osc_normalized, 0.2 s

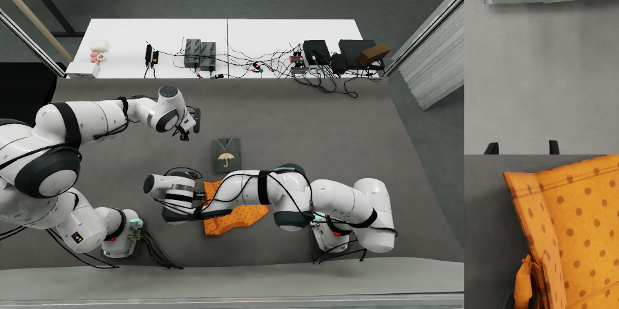R 113 130 75, 1 -43 -90, -2 -90 43, 12. L 441 217 149, 0 0 -100, -100 0 0, 39. Camera -63 -5 1060, 39 -2 -92, -2 -100 2

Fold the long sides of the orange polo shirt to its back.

[0.000, 0.000, 0.000, 0.000, 0.000, 0.000, 1.00, 0.000, 0.000, 0.000, 0.000, 0.000, 0.000, 0.11]
